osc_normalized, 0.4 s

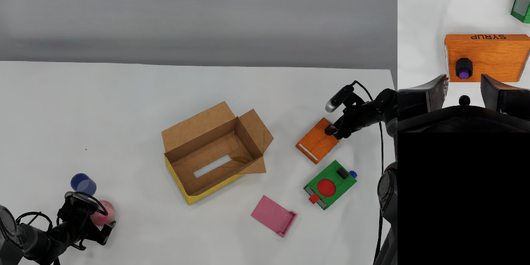R 510 -365 85, 21 21 -95, -70 71 0, 42. L 239 313 43, 49 -28 -83, 48 88 -1, 89. Camera 37 43 1065, 41 0 -91, 2 -100 1

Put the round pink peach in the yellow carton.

[0.000, 0.000, 0.000, 0.000, 0.000, 0.000, 0.15, 0.030, -0.016, -0.050, -0.015, 0.002, 0.011, -0.80]
